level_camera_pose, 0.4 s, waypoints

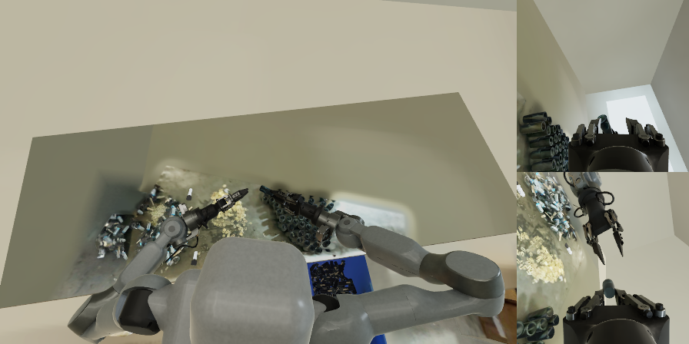R 68 987 364, -84 20 51, 0 -94 35, 20. L -31 975 366, 86 -6 51, 2 -99 -15, 47. Camera 1190, 2 91 42, 100 -2 0
R517747341416520551500406535020 L492744342586494551502401485047

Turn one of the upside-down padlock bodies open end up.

R516747341413511548503404527000 L500748342586491551492400496046
